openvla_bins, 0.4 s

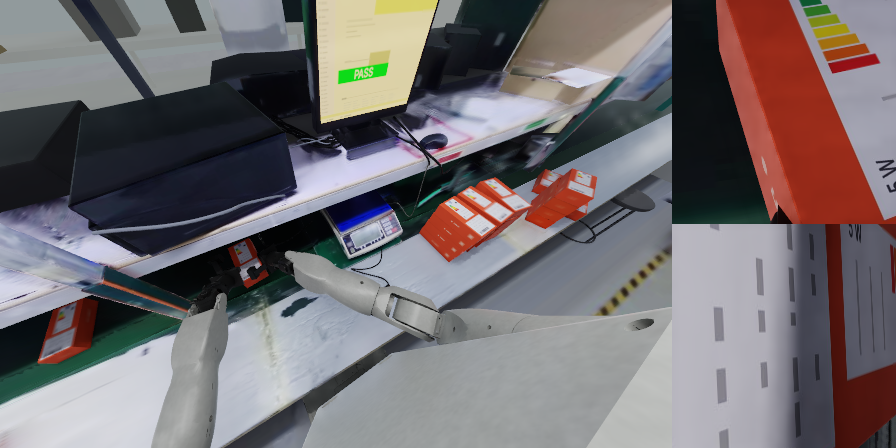R -322 139 810, -76 1 64, -31 -88 -36, 30. L -407 188 771, -11 -24 96, 95 -31 3, 0. Base. Head -29 54. Camera 791, 0 -59 -81

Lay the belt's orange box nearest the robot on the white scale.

142 125 129 131 135 133 84 118 139 119 127 120 126 0 128 128 128 128 128
